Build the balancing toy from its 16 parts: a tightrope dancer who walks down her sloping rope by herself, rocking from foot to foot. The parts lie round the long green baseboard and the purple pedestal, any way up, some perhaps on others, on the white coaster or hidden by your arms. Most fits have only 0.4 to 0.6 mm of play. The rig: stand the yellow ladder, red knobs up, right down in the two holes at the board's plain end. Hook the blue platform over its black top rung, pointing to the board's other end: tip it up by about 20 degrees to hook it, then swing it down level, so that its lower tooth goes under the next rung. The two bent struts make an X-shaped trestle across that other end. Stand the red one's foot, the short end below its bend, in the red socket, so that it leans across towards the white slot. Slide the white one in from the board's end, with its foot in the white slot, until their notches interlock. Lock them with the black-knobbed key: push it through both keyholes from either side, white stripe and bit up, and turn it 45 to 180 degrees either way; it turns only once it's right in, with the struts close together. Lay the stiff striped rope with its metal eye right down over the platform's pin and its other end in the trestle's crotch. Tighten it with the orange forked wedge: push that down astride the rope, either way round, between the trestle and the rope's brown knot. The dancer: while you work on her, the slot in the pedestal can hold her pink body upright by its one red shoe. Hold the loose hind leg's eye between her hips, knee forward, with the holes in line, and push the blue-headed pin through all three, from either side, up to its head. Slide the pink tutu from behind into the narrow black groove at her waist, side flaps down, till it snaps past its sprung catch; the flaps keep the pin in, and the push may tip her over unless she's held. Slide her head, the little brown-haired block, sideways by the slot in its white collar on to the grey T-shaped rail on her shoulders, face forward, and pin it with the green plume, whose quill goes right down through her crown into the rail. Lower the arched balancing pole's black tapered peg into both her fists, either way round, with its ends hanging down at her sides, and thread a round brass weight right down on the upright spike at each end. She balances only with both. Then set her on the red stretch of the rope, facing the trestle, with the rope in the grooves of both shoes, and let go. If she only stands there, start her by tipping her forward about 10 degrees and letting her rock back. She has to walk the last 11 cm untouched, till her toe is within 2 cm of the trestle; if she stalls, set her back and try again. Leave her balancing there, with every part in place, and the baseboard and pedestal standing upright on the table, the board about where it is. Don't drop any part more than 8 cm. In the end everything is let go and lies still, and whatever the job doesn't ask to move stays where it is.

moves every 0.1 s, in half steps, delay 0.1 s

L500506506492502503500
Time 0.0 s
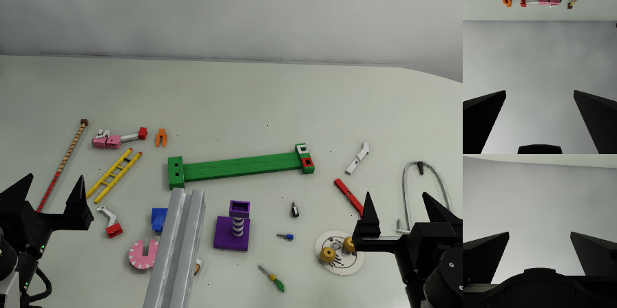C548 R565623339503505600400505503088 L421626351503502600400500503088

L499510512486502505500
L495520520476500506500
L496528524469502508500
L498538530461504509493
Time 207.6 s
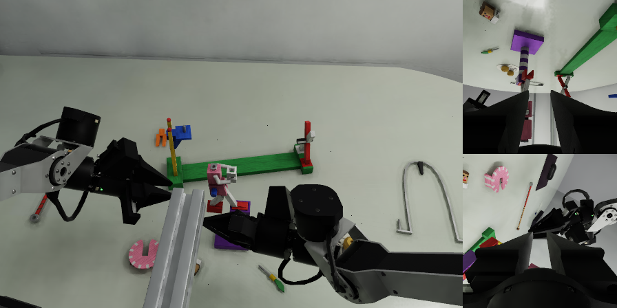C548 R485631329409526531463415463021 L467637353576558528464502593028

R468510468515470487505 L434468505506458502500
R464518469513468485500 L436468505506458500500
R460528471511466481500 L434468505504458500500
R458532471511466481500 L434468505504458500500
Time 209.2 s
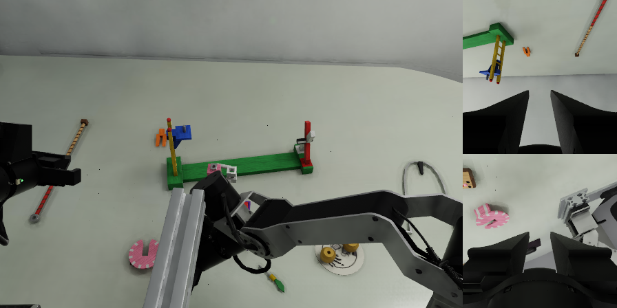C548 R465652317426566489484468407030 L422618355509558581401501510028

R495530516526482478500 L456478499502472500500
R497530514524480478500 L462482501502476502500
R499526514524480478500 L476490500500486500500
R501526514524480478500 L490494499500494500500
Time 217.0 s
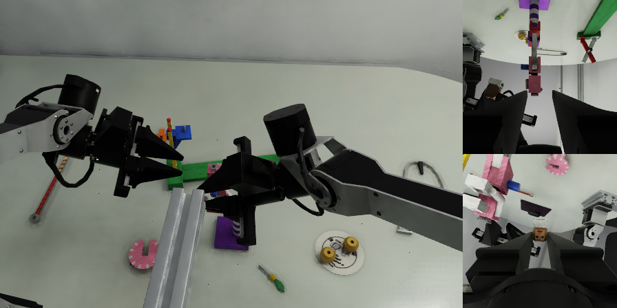C548 R483619336411545510501524403018 L477623353593536500500501600032

R520470525476506530490 L533508490501514492500
R520474523476506528490 L529508490500508494500
R513484515489502517490 L519506491500506496500
R511492515491502515490 L511504489
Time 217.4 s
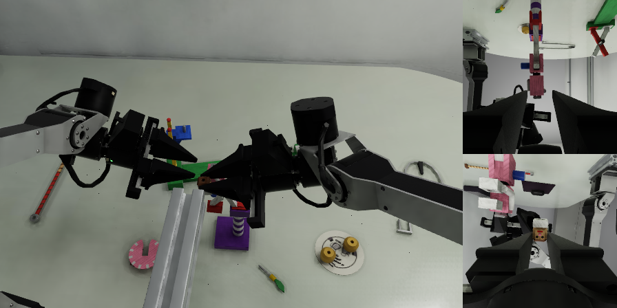C548 R486614340405530508495509401018 L482624352594532495505500600032

R509490513487500519490 L506502494
R509494511493500513490 L504500496
R507504512494500506490 L504500496
R505502510494498506490 L504500496
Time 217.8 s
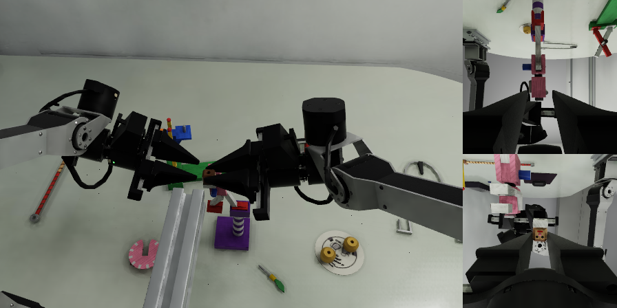C548 R487614343403522507493502400018 L482624352595532495506500600032

R505504510496498506490 L504500496
R503506508
R501508508
R500508506
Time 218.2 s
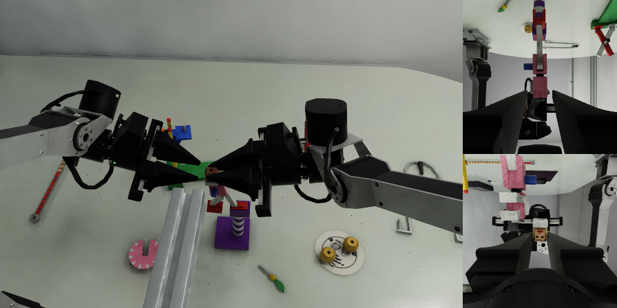C548 R488615345402520506493500400018 L483624352595532494506500600032

R500504502
hold
R500494496
R500494496
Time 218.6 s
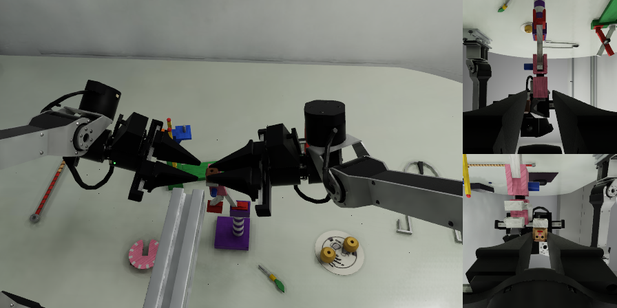C548 R488616346402520507493499400018 L483624352595532494507500600032

R500494496
R500494498
hold
hold
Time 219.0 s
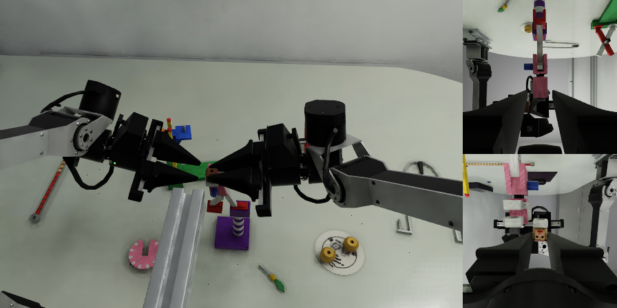C548 R488616345402520506494499400018 L483624352595532494507500600032

L506504502
L514506501
L518510499
L518510497
L516510499
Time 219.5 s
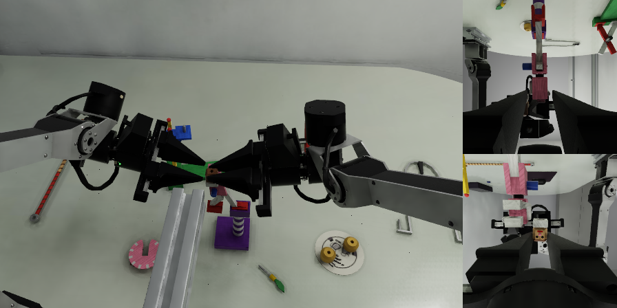C548 R488616345402520506494499400018 L486624352595531493507499600032

L512508499498498502500
L512508499
L512508499
L508506499
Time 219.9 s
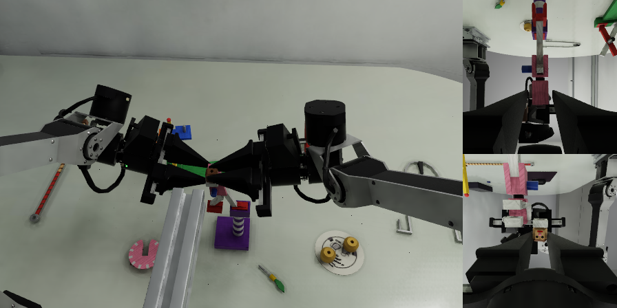C548 R488616345402520506494500400018 L488625351595531494507500600032

L504506500500500502490
L500504502498500502490
L500504502500498502494
hold
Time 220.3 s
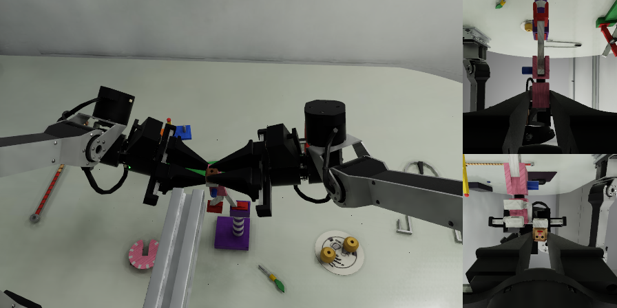C548 R488616345402520506494500400018 L489626351595531493507500600023

hold
hold
L500500502498500502494
L500500502498500500494
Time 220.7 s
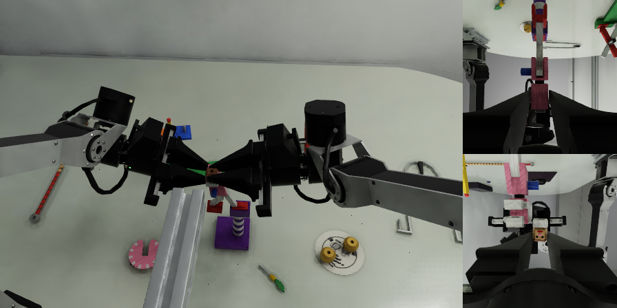C548 R488616345402520506494500400018 L489626351595532493507501600021

hold
hold
hold
L500500500500500500479
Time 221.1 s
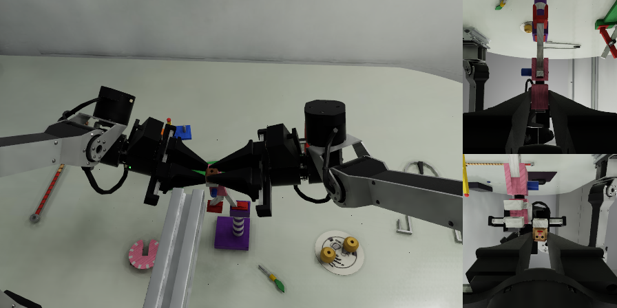C548 R488616345402520506494500400018 L489626351595532494507501600021

hold
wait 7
R498498504
R499494510
R499494508
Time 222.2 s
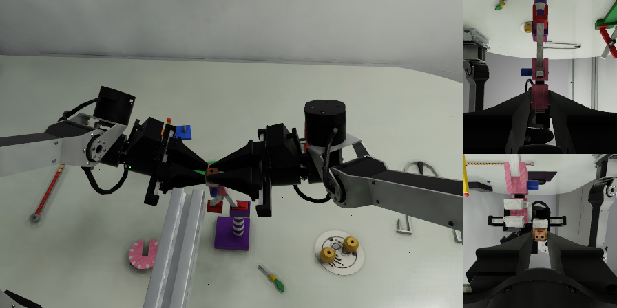C548 R488615346402520505494500400018 L489626351595532494507501600021

R498498506
hold
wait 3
R500502502502502498490
R500502504
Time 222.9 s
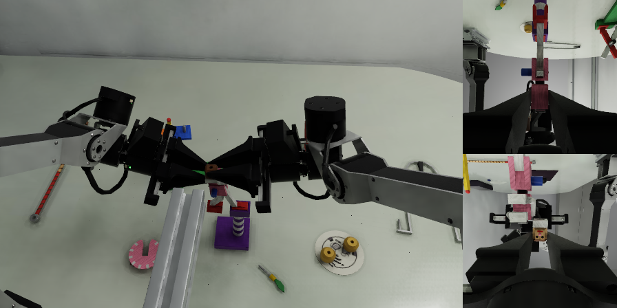C548 R488615346402520506494501400018 L489626351595532494507501600021

hold
R498498504
R500500504
R502500504
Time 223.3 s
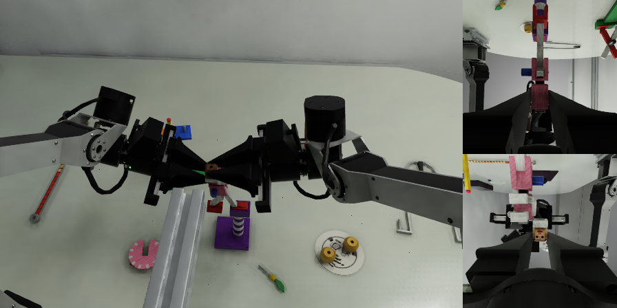C548 R488615347402520506494501400018 L489626351595532494507501600021

R502502504
R502504504
R500504504
R500504504
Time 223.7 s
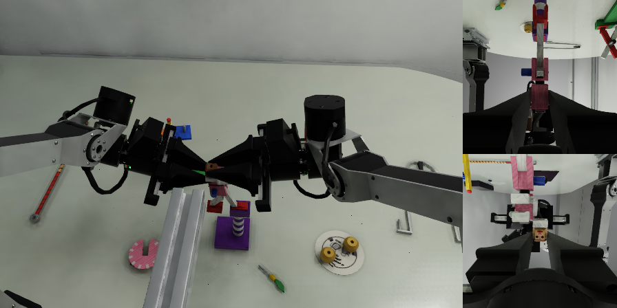C548 R488615347402520506494501400018 L489626351595532494507501600021

R498502504
R498500506
R500498506
R502496504
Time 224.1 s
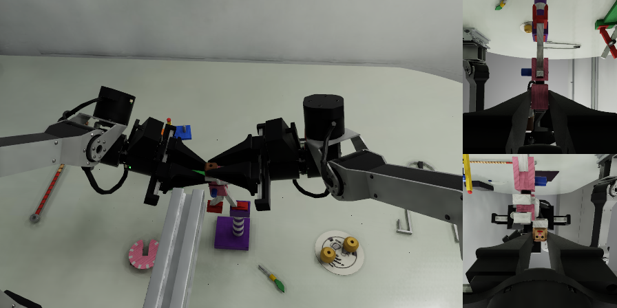C548 R488615348402520506494501400018 L489626351595532494507501600021

R504498504
R504502504
R502504504
R500506504
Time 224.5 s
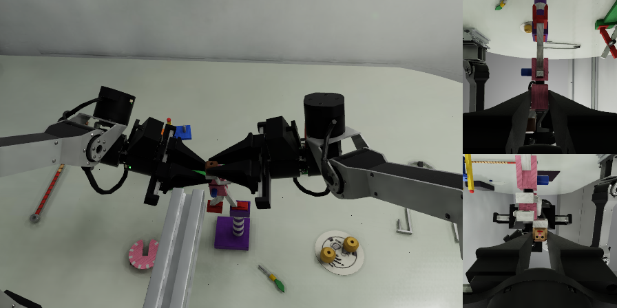C548 R488615348402520506494501400018 L489626351595532494507501600021

R500504504
R498504504
R498498504
R500496504
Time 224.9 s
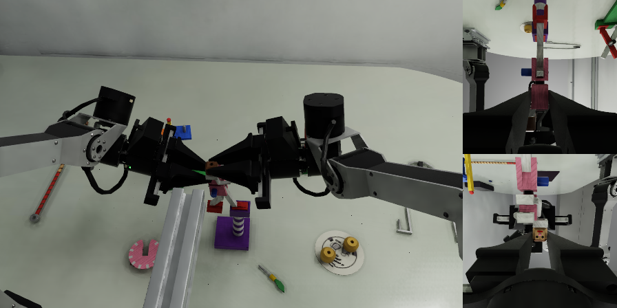C548 R488615348402520506494500400018 L489626351595532494506501600021

R502496506
R502498506
R503500508
R503502508
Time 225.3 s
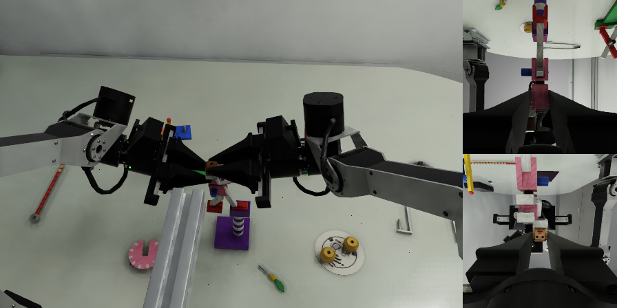C548 R488615348402520505495500400018 L489626351595532494506501600021

R503502508
R501500510
R501500510
R501500508
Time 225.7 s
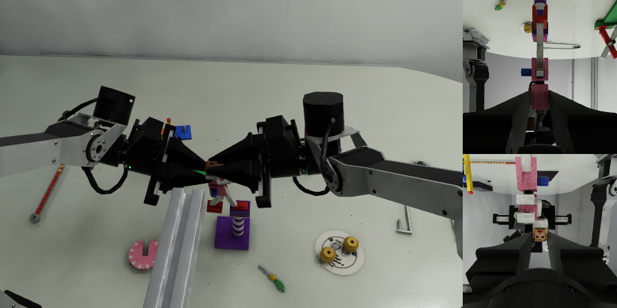C548 R488615348402520505495500400018 L488626351595532494506501600021

R503500508
R503500508
R501500508
R501500508
R500500506
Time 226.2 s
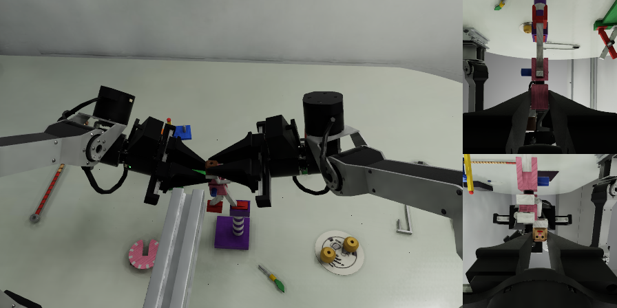C548 R488615349402520505495500400018 L488626352594532494506501600021

R502500506
R502500506
R500500502
R502498496
R501498492502500498490
R499500488
R499500484
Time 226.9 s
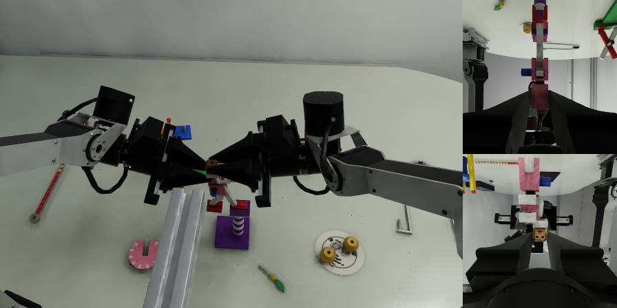C548 R488615349402521506494502400018 L489626352594532494506501600021

R499500480
R499500482
R497500484
R497500490
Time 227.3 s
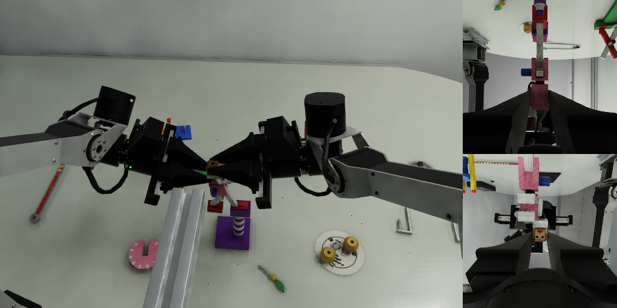C548 R488615348403521507493502400018 L489626351594532494506501600021

R498502494
R500502494
R502502494
R499502492
R497504492
R495504492
R493502492
R495498492
R498494494
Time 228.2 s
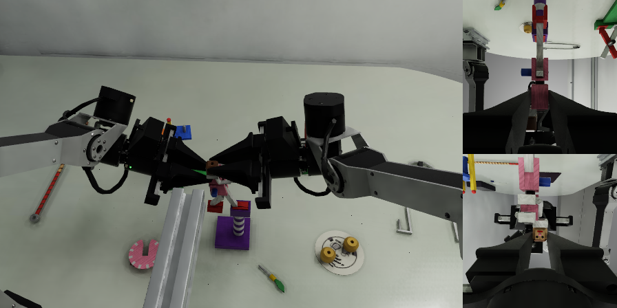C548 R488615349402521507493502400018 L489626351594532494506501600021

R500494494
R502496494
R502500494
R500504496
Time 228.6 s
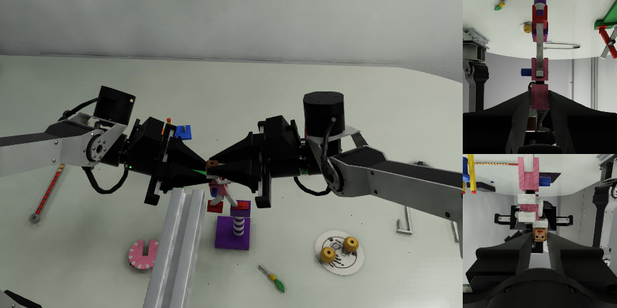C548 R488615349403521507493502400018 L489626351594532494506501600021

R498504496
R496504494
R496500494
R496498494
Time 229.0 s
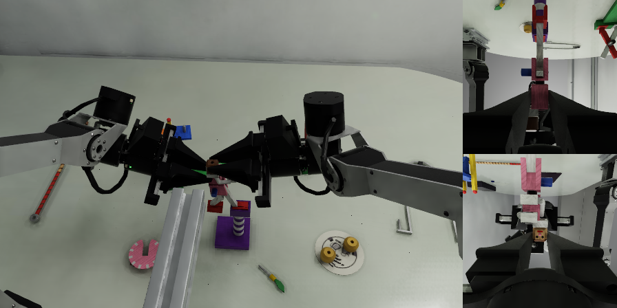C548 R488615349403521507493503400018 L489626351595532494506501600021

R498496494
R500494494
R502496494
R502500494
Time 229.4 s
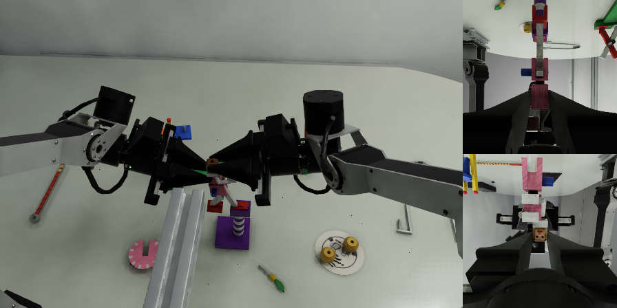C548 R488615350403522507493502400018 L489626351595532494506501600021

R500502494
R498504494
R495504492
R495502492
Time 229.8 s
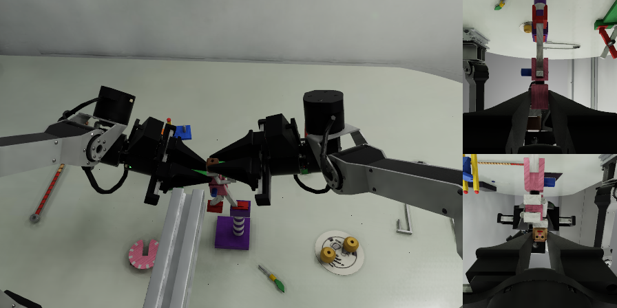C548 R488615350403521507493503400018 L489626351595532494506501600021

R497498492
R498494494
R500494494
R502496494
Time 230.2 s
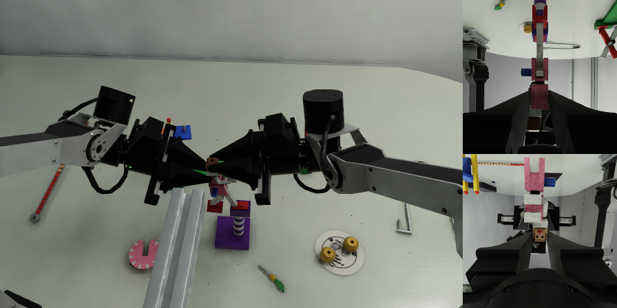C548 R488615350403522507493502400018 L489626351595532494506501600021

R502500494
R500504494
R498504494
R496504494
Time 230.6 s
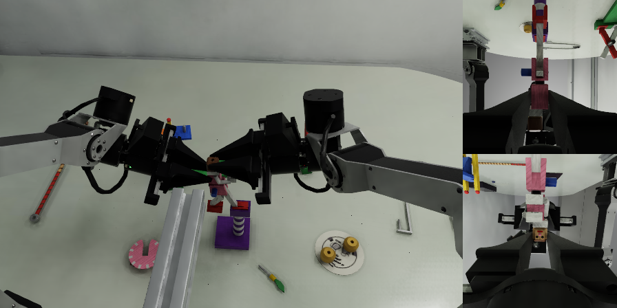C548 R488615351403521507493503400018 L489626351595532494506501600021

R495500492
R495496492
R498498494
R500500494
